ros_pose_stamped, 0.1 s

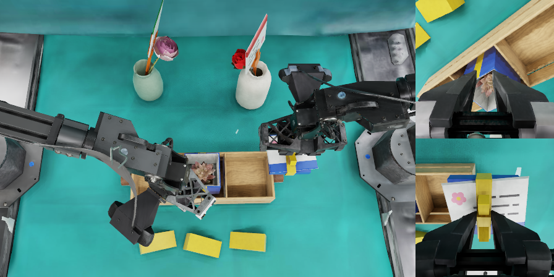R -13 -184 156, 0 0 -100, 0 -100 0, 16. L -89 36 130, -1 -12 -99, 63 77 -10, 17. Camera -222 0 827, 33 -2 -94, -1 -100 2
right_pose: {position: {x: -0.0130, y: -0.1836, z: 0.1563}, orientation: {x: -1.000, y: 0.000, z: 0.001, w: 0.002}}
right_gripper: {position: 0.0156}
left_pose: {position: {x: -0.0893, y: 0.0365, z: 0.1298}, orientation: {x: 0.335, y: 0.940, z: -0.058, w: 0.013}}
left_gripper: {position: 0.0171}

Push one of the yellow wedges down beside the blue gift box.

right_pose: {position: {x: -0.0130, y: -0.1836, z: 0.1563}, orientation: {x: -1.000, y: 0.000, z: 0.001, w: 0.003}}
right_gripper: {position: 0.0000}
left_pose: {position: {x: -0.1221, y: 0.0383, z: 0.1218}, orientation: {x: 0.519, y: 0.849, z: -0.088, w: 0.038}}
left_gripper: {position: 0.0174}
